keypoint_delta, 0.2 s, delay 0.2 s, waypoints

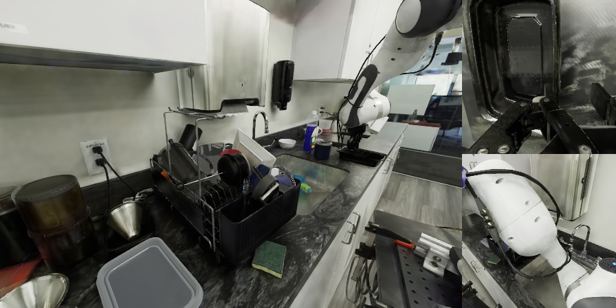R 662 307 903, 30 92 25, -72 39 -58, 45. Camera 402, 0 34 94, 100 1 0

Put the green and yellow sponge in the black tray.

R408439384503512505445512451
